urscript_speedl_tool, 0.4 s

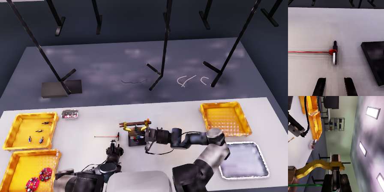R -50 1028 428, -99 0 17, 0 -100 1, 8. L -219 1272 429, 3 50 87, 100 -3 -2, 23. Camera 1317, -1 82 57, 100 1 0

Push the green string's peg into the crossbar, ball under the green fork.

speedl(in_tool([-0.007, 0.000, 0.003, 0.00, 0.00, 0.00]), a=5) # right
rq_move(255) # right
speedl(in_tool([0.000, 0.000, 0.000, 0.00, 0.00, 0.00]), a=5) # left
rq_move(130) # left
